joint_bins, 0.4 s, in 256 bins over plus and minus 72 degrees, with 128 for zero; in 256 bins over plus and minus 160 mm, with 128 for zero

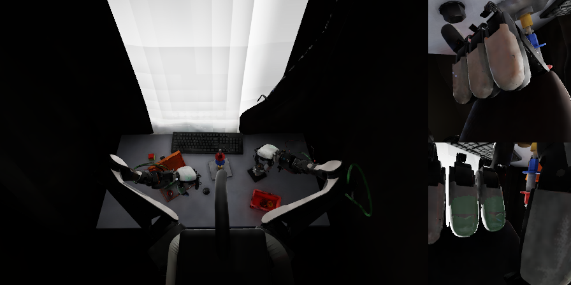R joints -59 -40 63 -20 39 -25, 395 -224 96, -31 59 -74, -88 -47 -1, 30, tips 37 97 76, 40 45 84, 18 74 8, 34 71 -5, 48 69 -18. L joints 67 -49 51 26 -48 33, 258 145 52, -57 -45 -69, 63 -77 -2, 43, tips 28 -103 90, 32 -38 97, 16 -73 20, 28 -76 2, 48 -71 -4. Camera -169 15 1170, 55 1 -83, 2 -100 0

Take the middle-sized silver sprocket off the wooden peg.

128 128 128 128 128 128 46 128 128 128 128 128 128 128 128 128 128 128 128 128 128 128 155 131 133 112 100 136 132 128 128 128 128 128 128 128 128 128 128 128 128 128 128 128
